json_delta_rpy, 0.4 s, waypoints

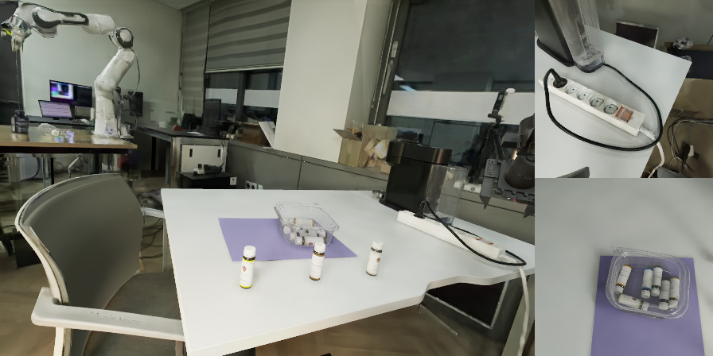R 366 -383 171, 54 -64 -55, -76 -65 1, 74. Camera -80 371 307, 94 -28 -20, -26 -96 12

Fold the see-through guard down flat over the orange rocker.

{"done": true}
